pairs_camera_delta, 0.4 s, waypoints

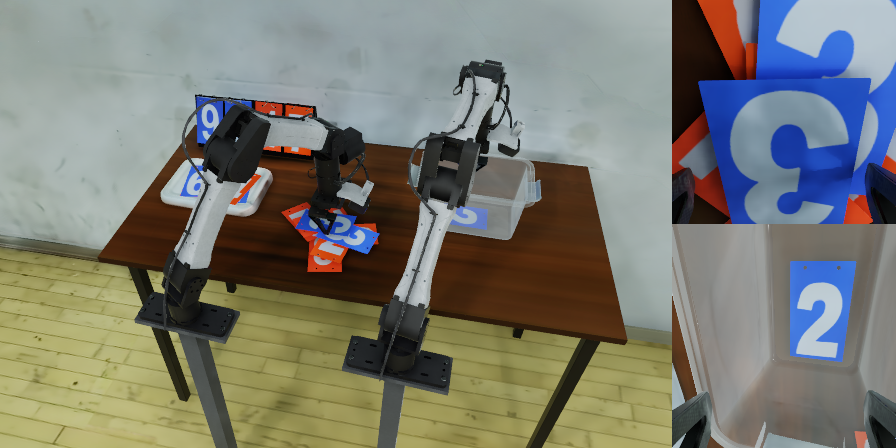R 320 -157 1284, 9 56 82, -22 82 -53, 86. L -8 -18 1359, 7 74 67, -30 65 -69, 97. Camera 943, 0 -74 -68

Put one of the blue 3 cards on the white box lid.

R: position x=+0 y=+0 z=+0 rotation rx=+0.1 ry=+0.0 rz=+0.0 | L: position x=-4 y=+12 z=+3 rotation rx=-1.1 ry=-0.2 rz=+0.2 grip=-1
